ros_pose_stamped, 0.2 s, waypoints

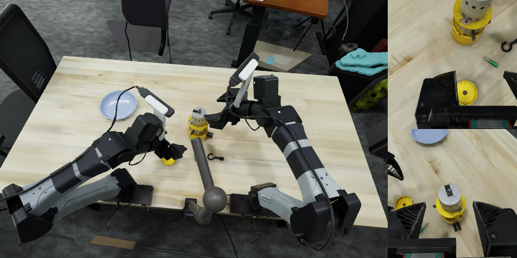R 271 -49 249, 40 74 -54, 87 -49 -2, 79. L 183 84 154, 54 -44 -72, -61 -79 3, 80. Camera -170 -8 846, 50 3 -87, 9 -100 2
right_pose: {position: {x: 0.2705, y: -0.0493, z: 0.2487}, orientation: {x: -0.759, y: -0.437, z: -0.411, w: 0.252}}
right_gripper: {position: 0.0785}
left_pose: {position: {x: 0.1827, y: 0.0838, z: 0.1540}, orientation: {x: 0.877, y: -0.296, z: 0.353, w: 0.134}}
left_gripper: {position: 0.0801}

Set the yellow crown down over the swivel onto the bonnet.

right_pose: {position: {x: 0.2782, y: -0.0362, z: 0.2597}, orientation: {x: -0.760, y: -0.431, z: -0.420, w: 0.247}}
right_gripper: {position: 0.0792}
left_pose: {position: {x: 0.1608, y: 0.1061, z: 0.1040}, orientation: {x: 0.907, y: -0.288, z: 0.292, w: 0.098}}
left_gripper: {position: 0.0804}
